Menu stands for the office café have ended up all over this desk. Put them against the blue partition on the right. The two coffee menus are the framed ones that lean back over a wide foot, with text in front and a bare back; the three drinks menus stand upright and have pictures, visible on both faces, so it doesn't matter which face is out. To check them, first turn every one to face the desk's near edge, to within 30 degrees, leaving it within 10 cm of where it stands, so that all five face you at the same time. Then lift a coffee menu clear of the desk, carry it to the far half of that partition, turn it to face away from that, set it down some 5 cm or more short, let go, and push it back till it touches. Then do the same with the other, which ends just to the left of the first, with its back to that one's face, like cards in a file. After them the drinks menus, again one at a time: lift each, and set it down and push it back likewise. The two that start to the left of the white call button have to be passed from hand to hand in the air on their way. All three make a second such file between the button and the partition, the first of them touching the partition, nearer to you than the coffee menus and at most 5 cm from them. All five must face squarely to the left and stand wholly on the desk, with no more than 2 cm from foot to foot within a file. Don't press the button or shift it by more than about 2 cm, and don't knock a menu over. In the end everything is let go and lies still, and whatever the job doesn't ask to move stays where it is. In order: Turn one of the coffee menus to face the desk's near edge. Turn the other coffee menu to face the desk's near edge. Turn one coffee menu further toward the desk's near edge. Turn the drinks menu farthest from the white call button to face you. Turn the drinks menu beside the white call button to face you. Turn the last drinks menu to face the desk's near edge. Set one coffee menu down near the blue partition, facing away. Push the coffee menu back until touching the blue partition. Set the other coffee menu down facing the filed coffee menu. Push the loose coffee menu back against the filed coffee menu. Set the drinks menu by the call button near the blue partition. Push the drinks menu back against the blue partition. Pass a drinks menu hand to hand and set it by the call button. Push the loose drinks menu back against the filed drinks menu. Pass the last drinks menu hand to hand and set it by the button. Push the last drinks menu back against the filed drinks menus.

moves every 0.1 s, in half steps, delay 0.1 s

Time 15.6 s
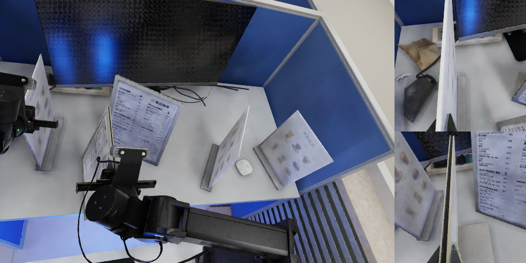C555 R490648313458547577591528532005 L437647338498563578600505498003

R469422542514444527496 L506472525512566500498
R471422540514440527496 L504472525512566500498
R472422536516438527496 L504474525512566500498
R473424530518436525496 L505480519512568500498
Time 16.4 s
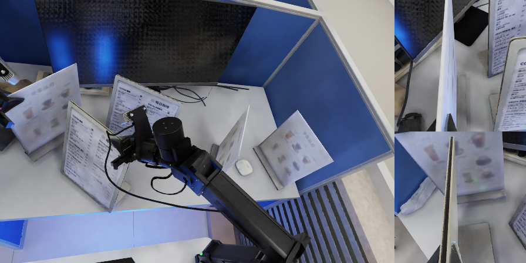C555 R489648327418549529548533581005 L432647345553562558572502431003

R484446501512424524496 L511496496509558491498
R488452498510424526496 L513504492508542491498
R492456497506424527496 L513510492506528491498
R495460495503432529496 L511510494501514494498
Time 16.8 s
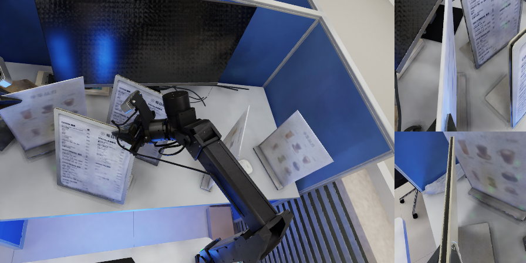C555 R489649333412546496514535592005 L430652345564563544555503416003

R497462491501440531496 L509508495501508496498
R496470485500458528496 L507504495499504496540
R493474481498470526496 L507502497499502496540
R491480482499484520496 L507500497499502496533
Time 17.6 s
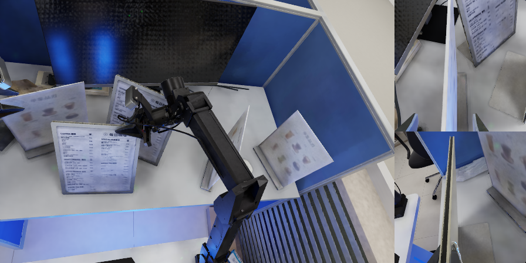C555 R490654336413543475489533594005 L430647345565562544552506415045

R501508504499504494540 L512430488493502495500
R500504502498502498537 L536454488490500496500
R496496499500500502518 L561476486488498496500
R495472505500500502506 L602492486490496500500
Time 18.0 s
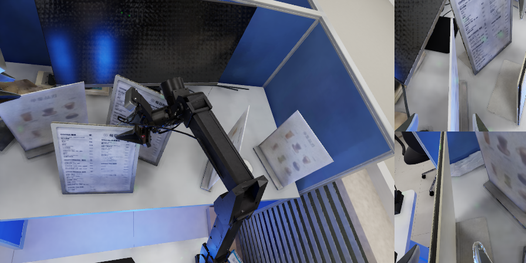C555 R490656336414546477492533594050 L436637344565563542552504414045

R496450514 L626494486495492503500
R495430517 L642496488499490504500
R497428518 L639500492502486500500
R518446513496502499500 L635504491504484499505
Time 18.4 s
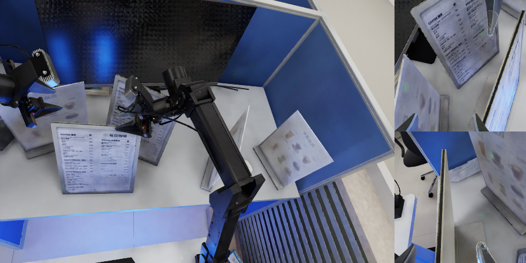C555 R490645341414547478493532595051 L462637340561566543554506416045

R537464508496506497500 L631502491507482495505
R579478511497518493500 L627498492511482492500
R609482514500526490500 L623498491512480490500
R635480516504534488505 L617500490512480488500
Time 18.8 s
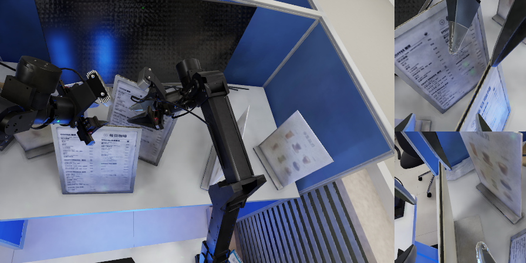C555 R503641344415551486505534594051 L487639337558563552560510421049

R639478514506536489505 L613500488512480486500
R639480514508538489505 L605500489512480486500
R639482514509538491500 L603502488515480484500
R638484510511540492500 L599510490513482484500
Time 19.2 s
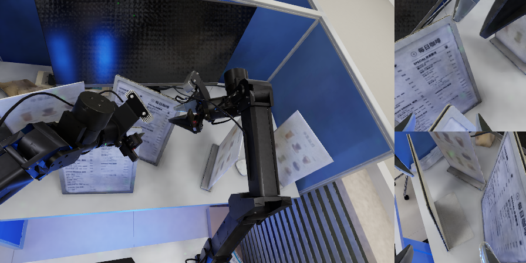C555 R532638347419558510532529590057 L508641333556554563569513428049

R640484510511542492500 L595512489513482484500
R638484508511542492505 L589508490513482484505
R641488506511542494505 L583508487513482484505
R639490504511540494505 L579508486513482484500
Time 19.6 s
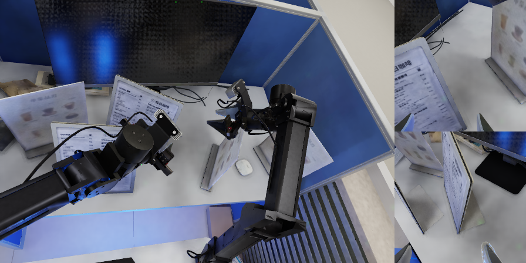C555 R560636349430561536558521578061 L525644330554544572575513436053

R639492502513540494500 L575508486513484482500
R640492500513540494500 L571506485513484482500
R640492498513538494500 L567504484513484482500
R640492498513536494505 L563504484513486484500
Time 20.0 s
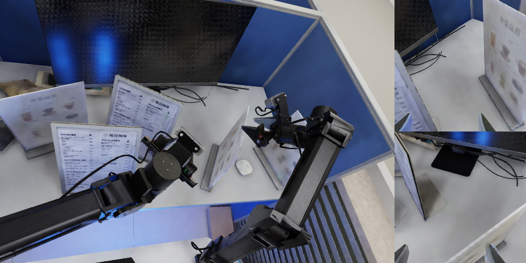C555 R588636348446562557579514560063 L539647326550534580582512443054

R640494496513532496505 L561500484513488484500
R641492494515530496505 L557498483513488482500
R639490492515528496500 L557498483513488482500
R637490490517526495500 L555500483511488482500
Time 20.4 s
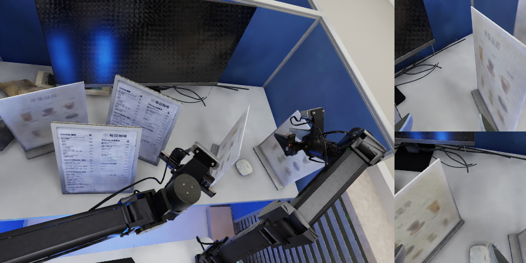C555 R617636346463561570591508541070 L551648323547523585586509450054

R638492488519522495500 L552500482511488483500
R634492487521518493500 L548500481511488483500
R628492488521516493500 L546502481511490483500
R594492493517510495505 L543502483511490483500
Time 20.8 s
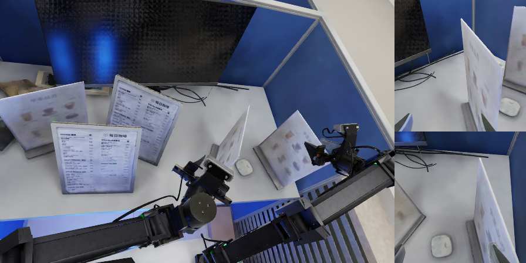C555 R644637342477556580596500527070 L560650319543513589590504456054

R567492497515506496505 L543504483510490485500
R528490500511500498500 L539504482508492485505
R506488503508500499500 L535506481508492487505
R493488505508498501500 L520502489506496491500
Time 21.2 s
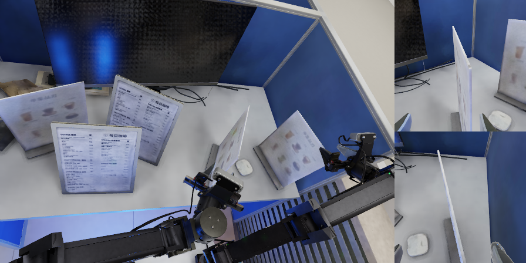C555 R653638341481553583597498524074 L568652316539504592592499461058

R495486507508498501500 L507498495
R495484507506498499500 L500494500
R495486505506498499500
R495490505
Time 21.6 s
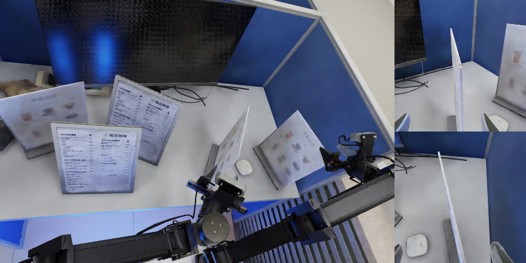C555 R653637341482553583597496524074 L569652316538502592592498462058

R495492505
R495490505
R495490505
R495490505
R495490505
R495490505
R495488505
R495488505
R495488505
R495490505
R495490505
R495488505
R495486505506498501500
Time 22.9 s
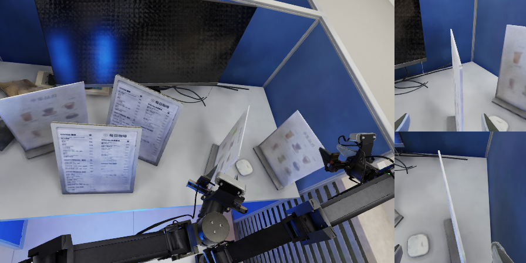C555 R653638341481553583597498524074 L569651316538502592592498462058

R495486505506498501500
R495490505
R497492506
R497492506
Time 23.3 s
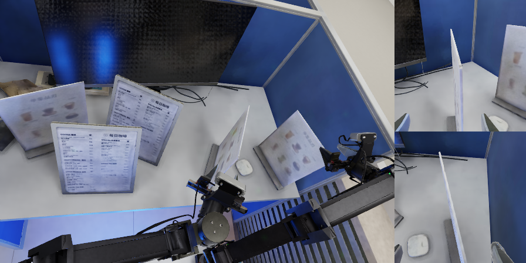C555 R653637341481553583597497524074 L569651316538502592592498462058

R497492506
R497490506
R497490506
R496500512508498501500 L511518520
R497510518510496502500 L522538538
R499532516510496500500 L530562555
R498548512511496498500 L528574563
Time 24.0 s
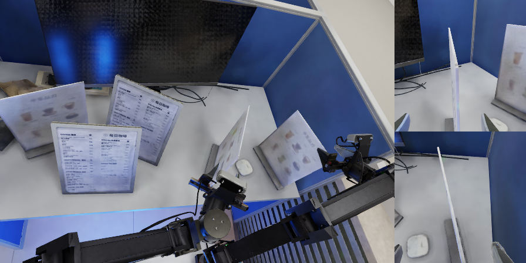C555 R653643342479552583597499525074 L572657321538502592592497462058

R501548508509498497500 L527566561
R500536510509498495500 L528560553
R498510510509498495460 L526552543
R497492508509498497460 L520550538
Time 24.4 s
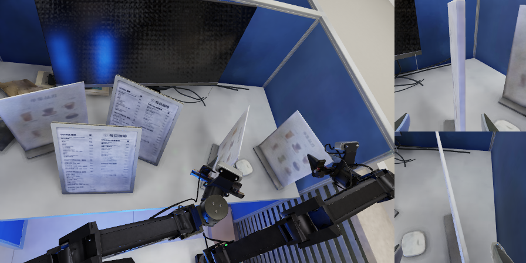C555 R653653342479551583597498525062 L576669332538502593593498462058

R497484508506498499460 L513530520500500502460
R495484505506498499460 L505514507500500502460
R495484505506498501470 L502502498498500500460
R495486505506500501488 L502500498498500500474
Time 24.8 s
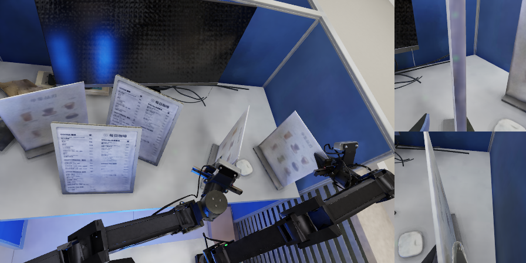C555 R653653342479551584597497525003 L578672335538502593593498462012

R495488505 L500502500500500500488
R497488506506498499500 L502502502
R497488506506498499500
R497488506506498499498
